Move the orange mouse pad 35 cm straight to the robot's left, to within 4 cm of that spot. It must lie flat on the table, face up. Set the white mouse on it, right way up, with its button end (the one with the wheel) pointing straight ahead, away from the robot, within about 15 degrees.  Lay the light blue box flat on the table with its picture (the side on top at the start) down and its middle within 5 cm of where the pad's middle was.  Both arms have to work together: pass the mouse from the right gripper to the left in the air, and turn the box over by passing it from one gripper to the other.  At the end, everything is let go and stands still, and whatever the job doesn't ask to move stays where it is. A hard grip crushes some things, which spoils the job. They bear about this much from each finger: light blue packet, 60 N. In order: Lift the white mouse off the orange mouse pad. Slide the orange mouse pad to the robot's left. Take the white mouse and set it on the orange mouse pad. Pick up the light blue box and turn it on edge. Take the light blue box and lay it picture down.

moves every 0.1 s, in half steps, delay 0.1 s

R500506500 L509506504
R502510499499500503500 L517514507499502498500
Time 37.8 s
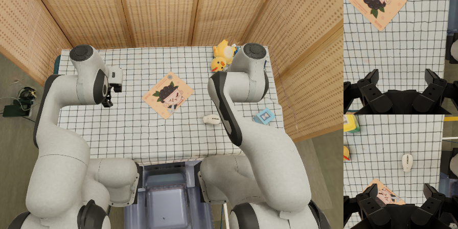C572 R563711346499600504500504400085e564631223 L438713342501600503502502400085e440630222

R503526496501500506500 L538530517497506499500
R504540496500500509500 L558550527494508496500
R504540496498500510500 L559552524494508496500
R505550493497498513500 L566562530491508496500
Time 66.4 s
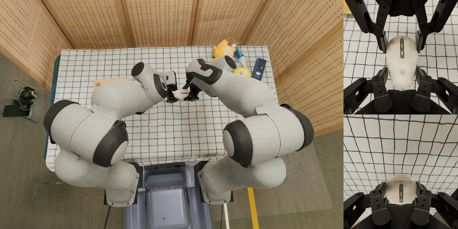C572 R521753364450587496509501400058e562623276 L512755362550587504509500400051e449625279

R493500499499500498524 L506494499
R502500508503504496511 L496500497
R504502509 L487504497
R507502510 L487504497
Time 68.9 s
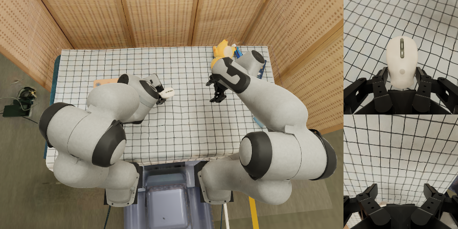C572 R554744361460592495516502401085e571622263 L492761364545587521544499410051e448625278

R581506480505486493500 L444502499504480500490
R585506478504484491500 L440502501504478498490
R597508474505482488500 L430506503504472500490
R577506480504486491500 L447502502504482500490
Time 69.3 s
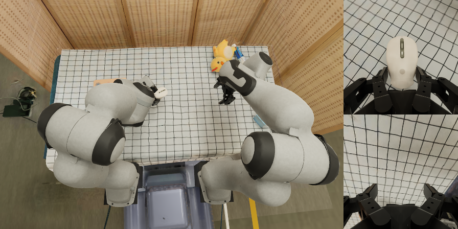C572 R567746358466594495522503403085e572622262 L481764365541587528558499419051e447625278

R579506479504486491500 L445504503504480500490
R584506476504484491500 L442506504504478498490
R598508473505482488500 L431510505504472500490
R579506479504486491500 L446508504503480501490
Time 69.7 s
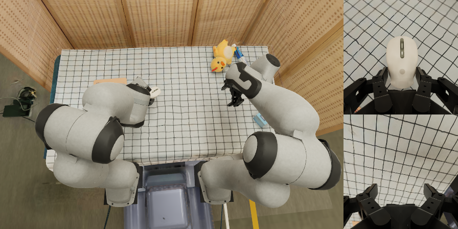C572 R578747355471595495527503404085e573622260 L472765365537587534569499428051e446625278

R581506480504486491500 L445512505503480501490
R585508478505484488500 L441516507503478501490
R598508476507484487500 L430520508503472501490
R579506483506488490500 L447520506501482502490
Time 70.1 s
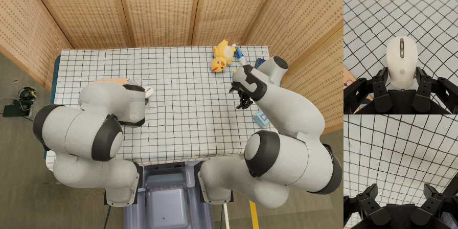C572 R587748353475597494532503405085e574622260 L464766365532586539577500437051e445625279

R583508483506486490500 L445522510500480500490
R589510482507484487500 L442524513500476500490
R602510480508482485500 L431526514501472502490
R582510486505486488500 L446520518501480502490
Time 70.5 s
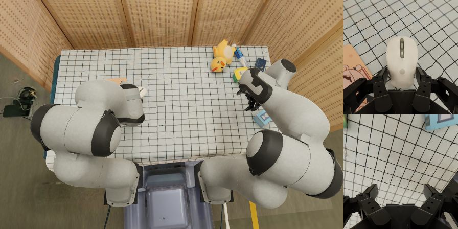C572 R597748350479598495536503407085e575623259 L455769365527586543585499448051e443625281

R586512484505486488500 L444522521501480502490
R592514483504484487500 L440524523501476502490
R606516480505482484500 L430526521501470502490
R587516486503486487500 L445524520501480502490
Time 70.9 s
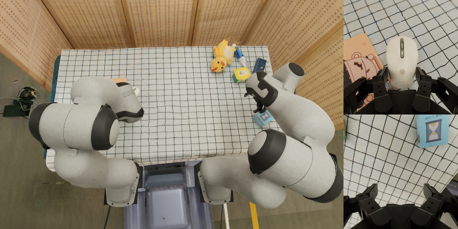C572 R608749347484599497541504409085e575623258 L446771365521586546592499460051e442626283

R592518483502486486500 L441524520501478502490
R599522484501484484500 L436526520501476502490
R614524481500482482500 L428526520502472504490
R595522484499486485500 L444522521500480504490
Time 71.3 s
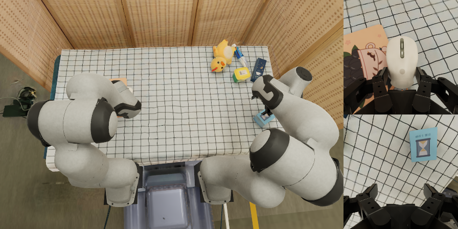C572 R618749345489599500546505411085e576623258 L437773365514586549597499474051e440627287

R598532485499486485500 L439524521500478504490
R598542487499486485500 L435526521499474503490
R602550485498484483500 L429526520499474503490
R589544487496488487500 L442524518500480504490
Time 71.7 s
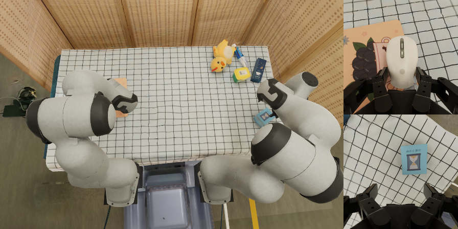C572 R628752342493600503550506414085e577623261 L428776366507586550599499488051e438628290

R572550491495490489500 L446522518500482504490
R555550497496492491500 L453520519500484504490
R547552501496492493500 L458518519499486503490
R542550499496494493500 L464516518499488503490
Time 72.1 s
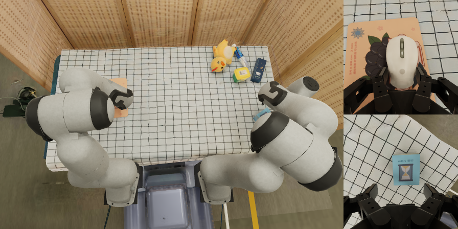C572 R634758341497600502553504415085e577623268 L420778367501586550600499499051e436630294

R539544498496494493500 L468516516499490503490
R538538499496494493500 L471514514499492503490
R534528501497494495500 L478512513500494504490
R530526503497494495500 L479510515500494504490e512510521
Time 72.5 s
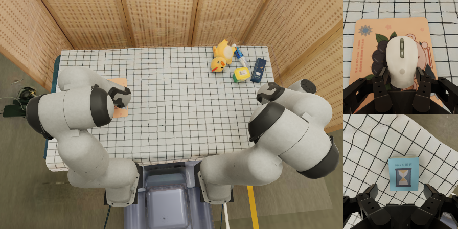C572 R636763340498600502553503416085e578624275 L416779367498586550600499505051e436631295

R529526504498496496500 L479510515e514510520
R527528505498496496500 L481510516501496502490
R527528505496494496500 L488512517501496502490
R528524502496494496500 L493512517
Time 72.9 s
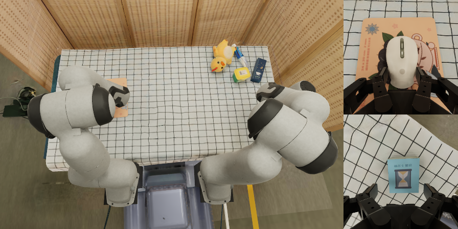C572 R636765340497600502553503415085e578625277 L413780367496587550600500508051e436631296

R529520504496494496500 L495510518
R529516504497496495500 L497508517
R529512504497496495500 L500508518
R529512504497496495500 L500508518
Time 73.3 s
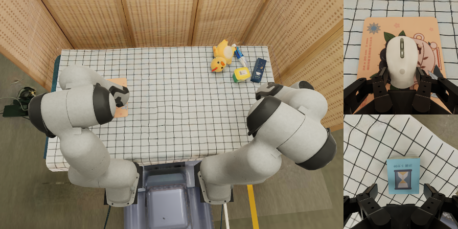C572 R636767340498600502553503416085e577625279 L412780367495587550600500509051e436632297

R529512504497496495500 L500508518
R529512504497496495500 L500508518
R529512504497496495500 L500508518
R529512504497496495500 L501508515
R528512502497496495500 L500506509
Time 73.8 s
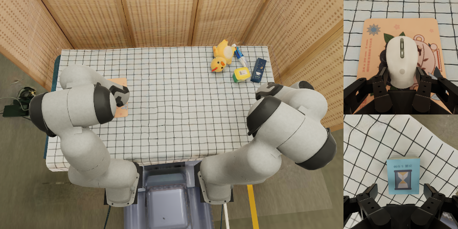C572 R636767340498600502554503416085e577625279 L412780368495586550600500509051e437632298

R525512501498496496500 L500504504
R518510500
R513506500
R509504500
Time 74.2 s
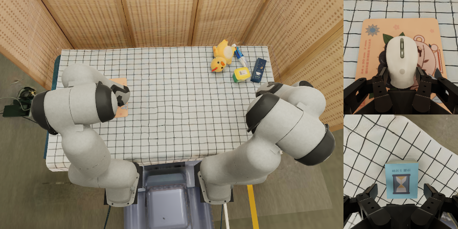C572 R638768341499600501554501416085e578626282 L412781369495587550600501509051e437633299

R509502500
R508502498
R508502498
R508502498
R508502498
R506502499
R506502499
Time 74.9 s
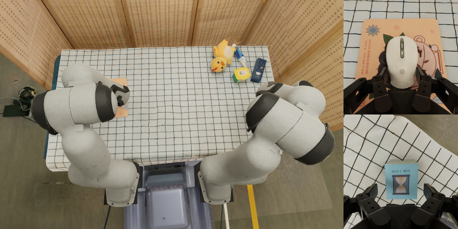C572 R639768341499600501555501416085e578626282 L412781369495586550600501509051e437633299

R504502500
R504502500
R503502501
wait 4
R502510499 L500500500
R499518498 L500502500
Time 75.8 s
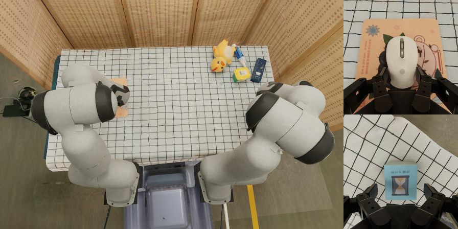C572 R639768341499600501555502416085e578626283 L412781369495586550600501509051e437633299

R499532498 L500506500
R496540497 L501510497
R498544496 L501516497
R500542496 L500522496
